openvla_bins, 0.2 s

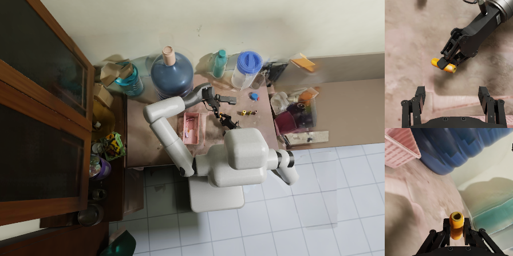R 198 -87 1418, -68 -68 28, 38 -64 -66, 16. L 172 -110 1316, 36 30 88, -6 95 -30, 71. Camera 1419, 0 -29 -96

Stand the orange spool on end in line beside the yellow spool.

133 118 122 121 118 147 4 128 128 128 128 128 128 255
